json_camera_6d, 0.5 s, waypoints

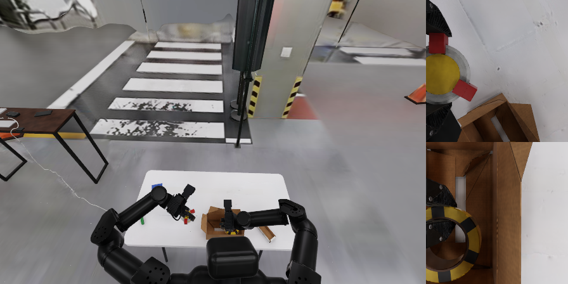R 84 558 1167, -2 56 83, 100 2 1, 21. L -161 435 1061, 9 56 83, 87 36 -34, 91. Camera 1299, 2 -70 -71
{"right": {"position": [0.084, 0.558, 1.167], "rotation": [0.007, -0.831, 0.556, 1.000, 0.017, 0.012], "gripper": 0.021}, "left": {"position": [-0.161, 0.435, 1.061], "rotation": [0.488, -0.746, 0.453, 0.869, 0.365, -0.335], "gripper": 0.091}}

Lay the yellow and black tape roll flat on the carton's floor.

{"right": {"position": [0.085, 0.581, 1.190], "rotation": [0.010, -0.831, 0.556, 1.000, 0.017, 0.007], "gripper": 0.005}, "left": {"position": [-0.161, 0.435, 1.061], "rotation": [0.488, -0.746, 0.453, 0.869, 0.364, -0.336], "gripper": 0.078}}
